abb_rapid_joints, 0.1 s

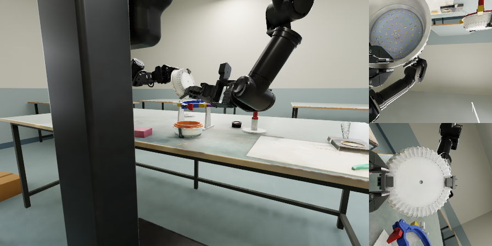R joints 119 -130 -32 -101 -77 -65 20, 263 -78 197, 28 96 0, 85 -24 -46, 29. L joints 113 126 70 -104 133 29 -47, 303 10 302, -9 -98 17, 0 17 99, 8. Camera -479 -451 212, 87 47 -18, 47 -88 0
T_ROB_R: MoveAbsJ [118.7,-129.5,-32.0,-101.4,-77.2,-64.6,20.2], vmax, fine, tool0;
T_ROB_R: g_MoveTo 28.7;
T_ROB_L: MoveAbsJ [113.0,125.8,70.1,-103.6,133.0,29.1,-47.4], vmax, fine, tool0;
T_ROB_L: g_MoveTo 8.2;

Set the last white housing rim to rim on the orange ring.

T_ROB_R: g_MoveTo 0.0;
T_ROB_L: g_MoveTo 0.0;
